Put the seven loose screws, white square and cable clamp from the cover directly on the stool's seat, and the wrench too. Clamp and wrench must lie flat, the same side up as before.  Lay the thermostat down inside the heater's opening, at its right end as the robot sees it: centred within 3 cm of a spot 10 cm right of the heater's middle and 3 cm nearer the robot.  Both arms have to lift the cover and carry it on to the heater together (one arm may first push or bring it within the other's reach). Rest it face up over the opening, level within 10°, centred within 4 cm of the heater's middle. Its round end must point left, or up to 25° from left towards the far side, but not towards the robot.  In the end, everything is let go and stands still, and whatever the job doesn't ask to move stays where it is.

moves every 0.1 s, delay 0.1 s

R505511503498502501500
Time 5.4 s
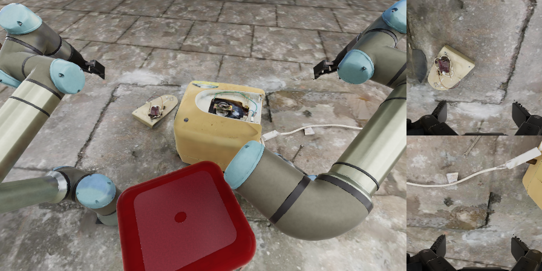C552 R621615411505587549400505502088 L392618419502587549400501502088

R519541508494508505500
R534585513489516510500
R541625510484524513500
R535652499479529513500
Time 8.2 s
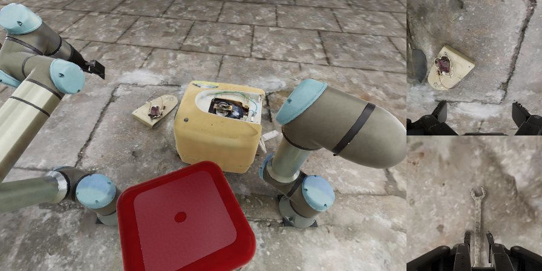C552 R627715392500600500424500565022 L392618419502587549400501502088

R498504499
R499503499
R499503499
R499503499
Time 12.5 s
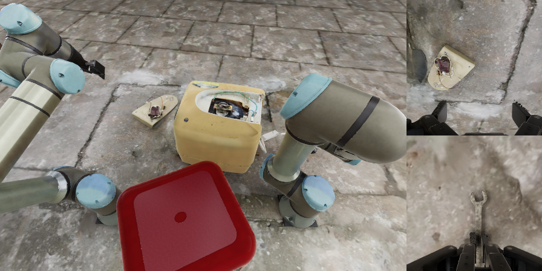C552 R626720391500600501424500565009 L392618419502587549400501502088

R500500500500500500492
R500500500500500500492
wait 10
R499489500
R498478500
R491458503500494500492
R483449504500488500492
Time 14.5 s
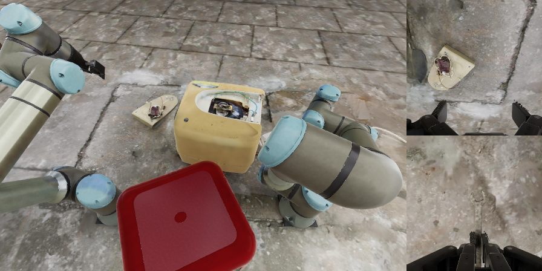C552 R616695392499600500411500546009 L392618419502587549400501502088

R466444505500478500492
R466444506501478500492
R466445505501478499492
R466445505501478499492
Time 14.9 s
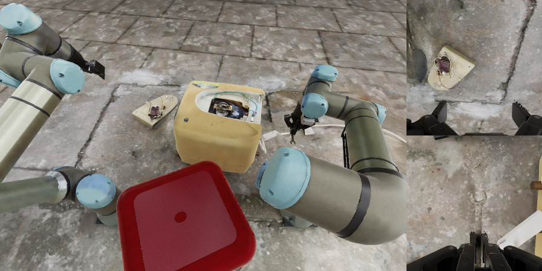C552 R604675394499600500402499520009 L392618419502587549400501502088

R466445504500478499492
R467444505500478500492
R466445505500478500492
R466445505500477500492
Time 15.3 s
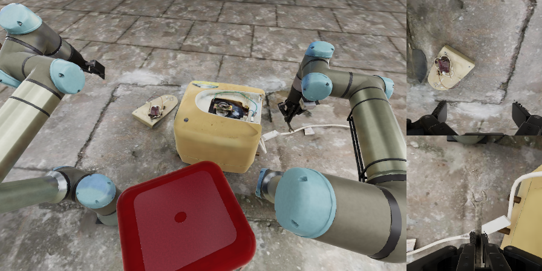C552 R592656396500600500400500492009 L392618419502587549400501502088

R466445504500478500492
R467445504500478500492
R471453504500481500492
R476461503500484500492
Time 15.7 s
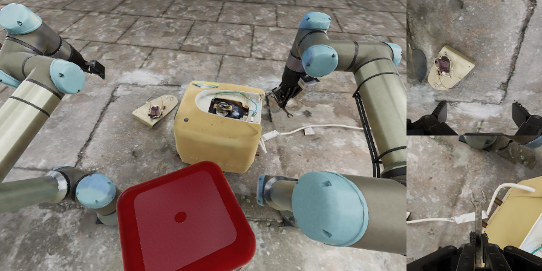C552 R580636397500600500406500465009 L392618419502587549400501502088

R487479502500492500492
R494491501500497500492
hold
hold
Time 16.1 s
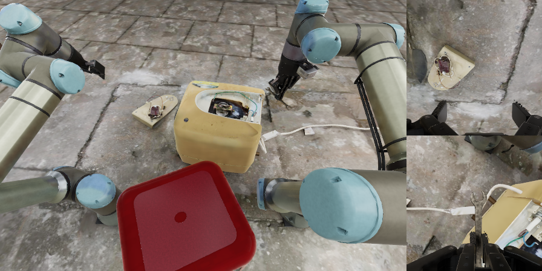C552 R575629398500600500410500456009 L392618419502587549400501502088

hold
R497500499500498500492
R490500498500494500492
R479501495500487500492
R468501491500480500492
R457501487500473500492
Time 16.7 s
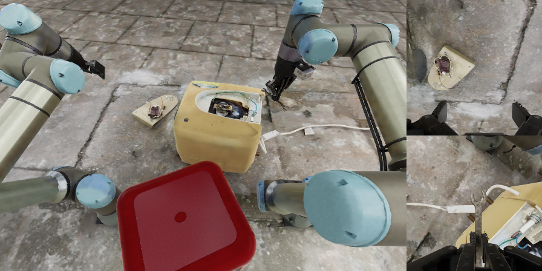C552 R570629397500600499415500447009 L392618419502587549400501502088

R449502481500468500492
R441503475500463500492
R436503466500459500492
R433504458500455500492
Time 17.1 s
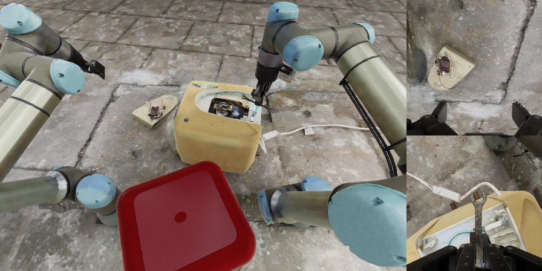C552 R551630390500600499444500417009 L392618419502587549400501502088

R432503449500452501492
R434504440500450501492
R437504431500448500492
R442504424501448500492
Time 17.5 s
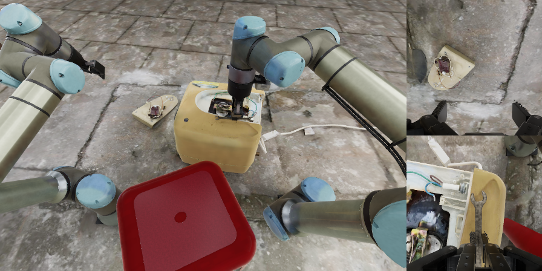C552 R527632371500600499501499400009 L392618419502587549400501502088

R449504418500448500492
R458504414500449500492
R466505412500450500492
R475504413500453501492
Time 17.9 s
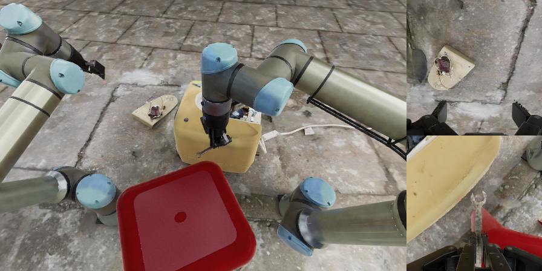C552 R509634341501600500562499422009 L392618419502587549400501502088

R483504416500456501492
R490504421500459500492
R496504428500463500492
R500503438500469500492
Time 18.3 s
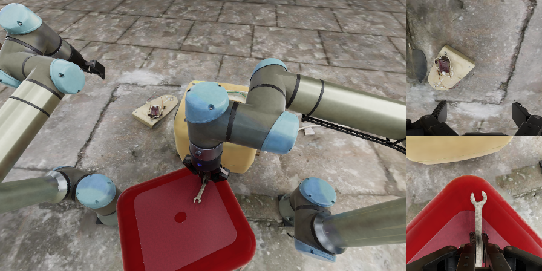C552 R503635311500600500594500466009 L392618419502587549400501502088

R503502450500475500492
R503502463500482500492
R502501478500489500492
R501500490500495501492
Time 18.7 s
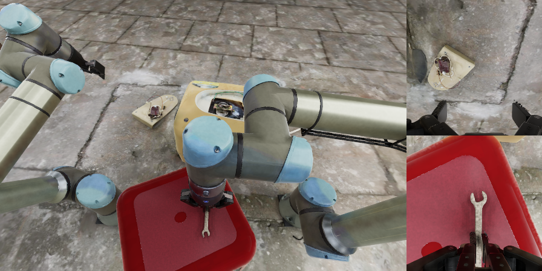C552 R504636293501600500600499495009 L392618419502587549400501502088

R500499497
hold
hold
hold
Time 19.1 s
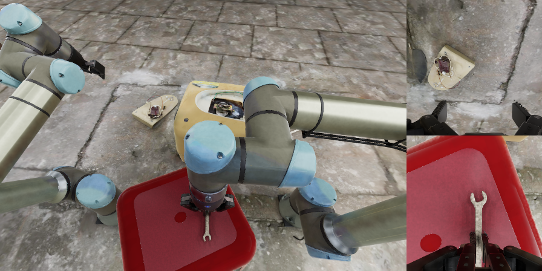C552 R504636292500600500600500498009 L392618419502587549400501502088

R500502500
R500504500
R500506500
R500505500
R500504500
R500504500
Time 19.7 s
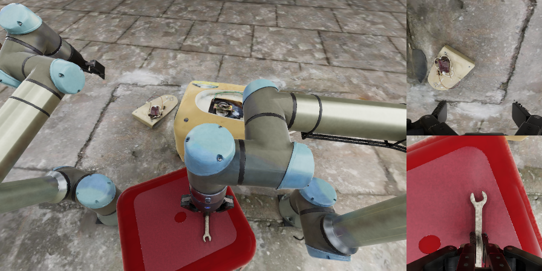C552 R503638292500600500600500498009 L392618419502587549400501502088

R501503500
hold
R500500500500500500514
R500500500500500500513
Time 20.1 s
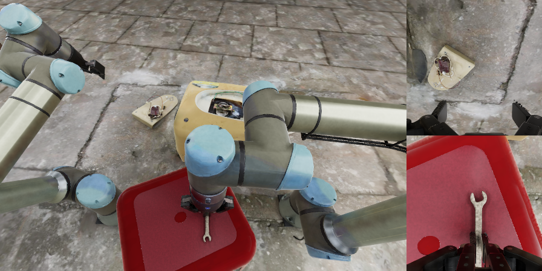C552 R504639292500600500600500498009 L392618419502587549400501502088

R500500500500500500513
R500500500500500500505
hold
hold
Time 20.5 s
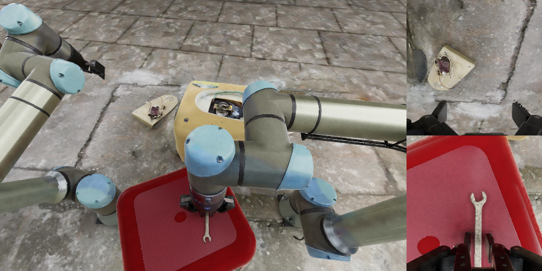C552 R504639292500600500600500498022 L392618419502587549400501502088

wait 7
R500494500
R500488500
R503479503
R505475506
R517469521500500500540
R527466532500500500540
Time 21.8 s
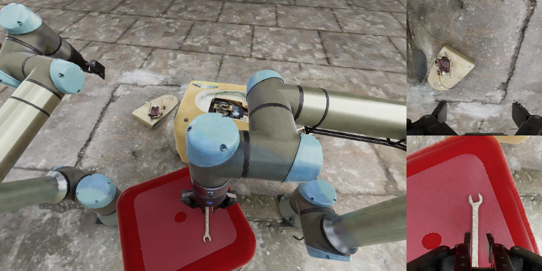C552 R505632293500600500600500498023 L392618419502587549400501502088

R535465541500500500540
R534464541500500500534
R522477527500501500522
R509490511500501500510
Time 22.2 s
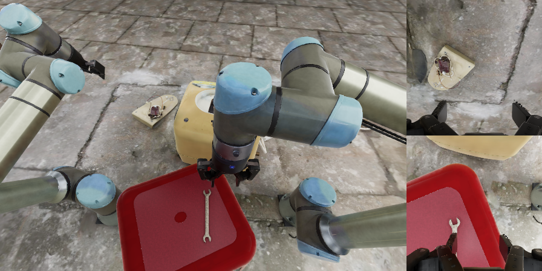C552 R517619307500600500600500498065 L392618419502587549400501502088

hold
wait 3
R499500503500501500500
R497500512500506500500
R494500525500514500500
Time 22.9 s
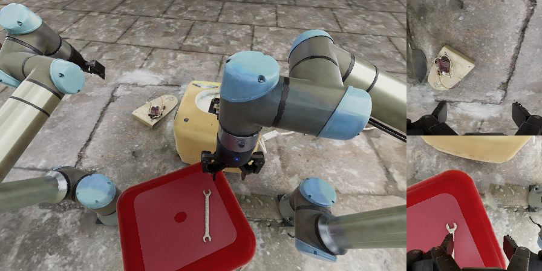C552 R518618308500600500600500497070 L392618419502587549400501502088

R491500538500523500500
R490500551500530500500
R491500563500536500500
R496501575501541500500
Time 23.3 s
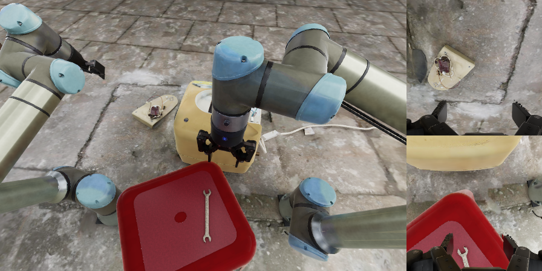C552 R515619323500600499595499468070 L392618419502587549400501502088

R502501584501546500500
R511501592500550500500
R520501597500554500500
R531502600500556500500
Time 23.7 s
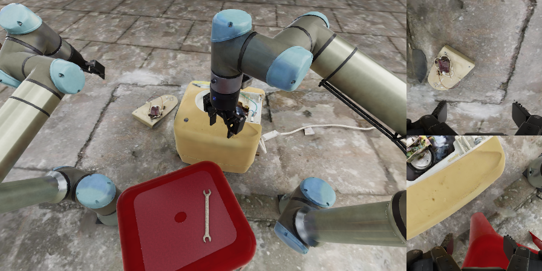C552 R516619353500600500561499421070 L392618419502587549400501502088

R542503600501557500500
R555503599500558500500
R565503593500558500500
R575503586500557500500
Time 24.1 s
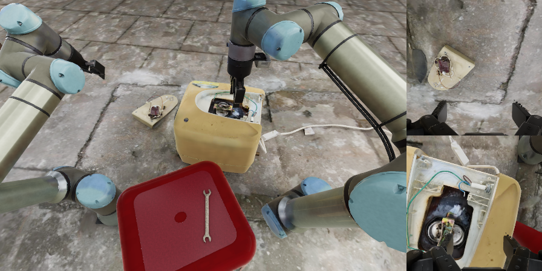C552 R533621389500600499493500400070 L392618419502587549400501502088

R581503577501555500500
R585503567501553500500
R586503556500550500500
R584503544500545500500
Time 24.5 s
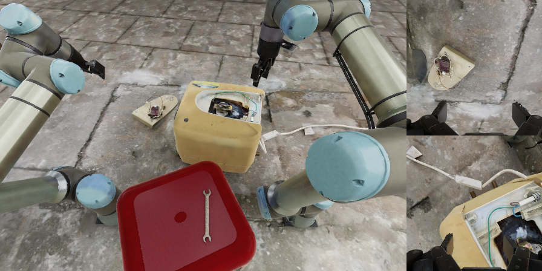C552 R562622416500600500431500428070 L392618419502587549400501502088

R579502534500540500500
R570502526500534500500
R558502518500528500500
R544502512500521500500
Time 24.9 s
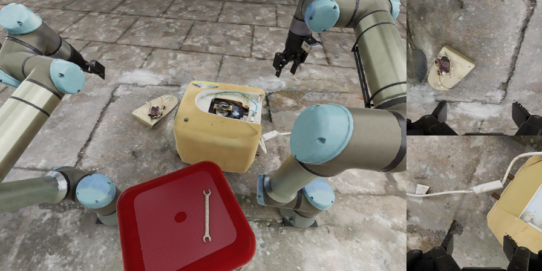C552 R590623428500600499405500469070 L392618419502587549400501502088

R527500506501513500500
R512500503500506500500
R503499501
hold
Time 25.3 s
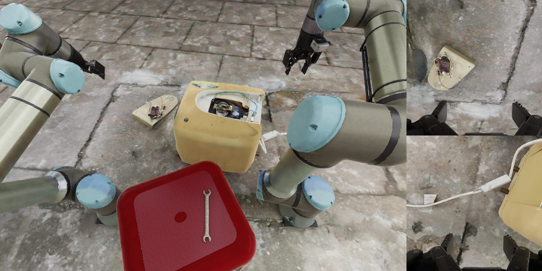C552 R599624430500600500401500485070 L392618419502587549400501502088

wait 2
L502502503
L508509513497500500500
L517519527494500500500
L526531540490500499500
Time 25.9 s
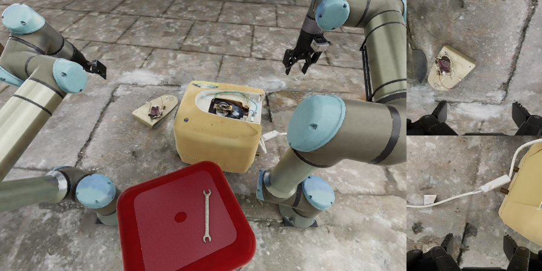C552 R599624430500600500401500485070 L393620422502588547400501502088

L533541549489500499500
L538553555487500499500
L543565557485500500500
L544575556484499500500
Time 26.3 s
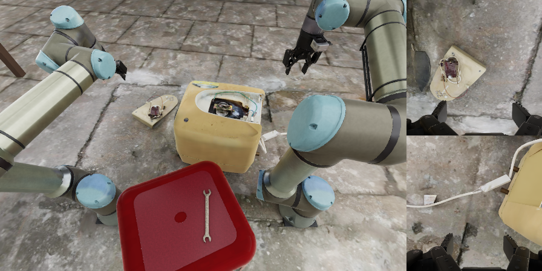C552 R599624430500600500401500485070 L405636439503594533400502502088

L544583551484499500500
L541588545485498500500
L538588536486498501500
L533583528487498501500
